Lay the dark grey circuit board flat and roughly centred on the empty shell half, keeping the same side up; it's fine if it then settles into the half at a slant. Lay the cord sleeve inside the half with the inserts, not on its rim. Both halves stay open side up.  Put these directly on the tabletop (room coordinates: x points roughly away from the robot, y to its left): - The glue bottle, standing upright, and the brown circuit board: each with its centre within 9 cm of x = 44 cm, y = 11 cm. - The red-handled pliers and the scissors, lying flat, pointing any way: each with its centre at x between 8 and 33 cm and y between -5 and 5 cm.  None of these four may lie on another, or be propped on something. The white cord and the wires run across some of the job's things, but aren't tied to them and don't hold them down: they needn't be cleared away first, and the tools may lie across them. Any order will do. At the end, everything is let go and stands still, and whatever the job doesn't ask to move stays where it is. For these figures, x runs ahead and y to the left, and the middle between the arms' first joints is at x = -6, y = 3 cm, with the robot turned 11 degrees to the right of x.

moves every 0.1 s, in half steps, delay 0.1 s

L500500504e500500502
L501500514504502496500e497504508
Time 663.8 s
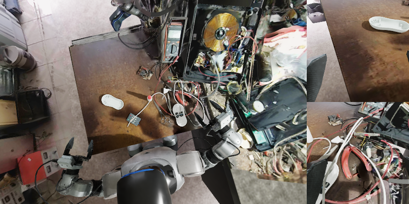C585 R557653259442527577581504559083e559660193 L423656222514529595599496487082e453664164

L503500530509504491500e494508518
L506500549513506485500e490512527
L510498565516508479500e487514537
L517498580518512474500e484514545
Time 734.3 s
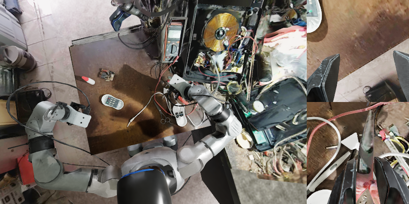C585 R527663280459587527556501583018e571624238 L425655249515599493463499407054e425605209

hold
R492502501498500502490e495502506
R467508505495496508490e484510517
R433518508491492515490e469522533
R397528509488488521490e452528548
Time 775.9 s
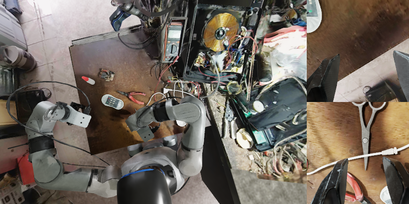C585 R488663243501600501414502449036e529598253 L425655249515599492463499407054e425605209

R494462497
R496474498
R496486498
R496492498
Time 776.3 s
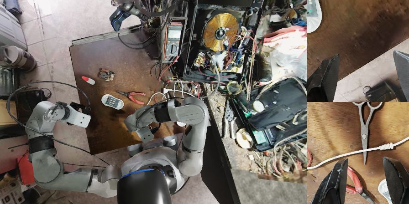C585 R488658243501600501414501449036e530596252 L425655249515599492463499407054e425605209

R494492499
R494492499
R494492499
R496492498
R496492498
R496494498
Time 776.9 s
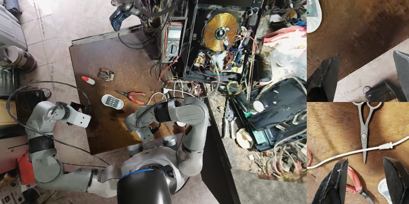C585 R487657243501600500414501449036e530596252 L425655249515599492463499407054e425605209

R498496500
R498496500
R496496500
R498496500
R498496500
R498496500
R498496500
R498496500
R498496500
R498496500
R498496500
R498496500
R498496500
R498496498
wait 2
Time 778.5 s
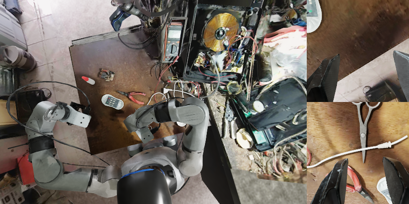C585 R487657243500600500414501448036e530595252 L425655249515599492463499407054e425605209

hold
hold
hold
hold
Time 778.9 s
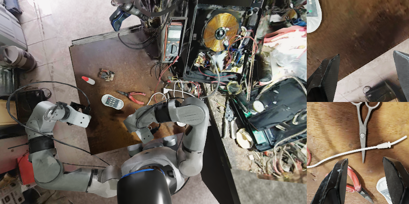C585 R487656243500600500414500448036e530595252 L425655249515599492463499407054e425605209

done
